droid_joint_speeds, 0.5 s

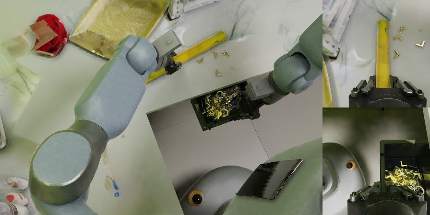R joints 33 23 -131 119 55 -10 11, 228 -235 -74, 19 34 -92, 88 -47 0, 10. L joints 158 89 -95 -66 -52 18 31, 466 -242 21, -2 -54 -84, -94 30 -17, 31. Camera 190 147 978, 21 -23 -95, -75 -66 0

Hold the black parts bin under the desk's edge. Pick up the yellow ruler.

[0.00, 0.00, 0.00, 0.00, 0.00, 0.00, 0.00, 1.00, 0.02, 0.01, 0.01, 0.02, 0.01, -0.01, -0.01, 1.00]
